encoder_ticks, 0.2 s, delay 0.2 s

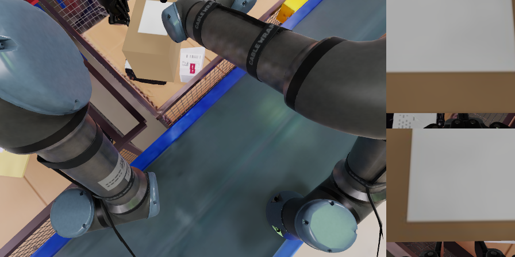R joints -52 -118 -87 -51 105 -45, 601 91 555, 2 35 -94, 100 -9 -1, 40. L joints -75 -111 -91 -74 75 111, 620 265 559, -3 -28 -96, -100 9 0, 0. Camera 75 -1 1147, 27 4 -96, 5 -100 -2
1457,702,1061,1470,3247,1541,40,1196,790,1015,1201,2900,3308,0

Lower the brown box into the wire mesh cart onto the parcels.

1457,655,1101,1489,3252,1546,39,1201,740,1048,1210,2891,3327,0
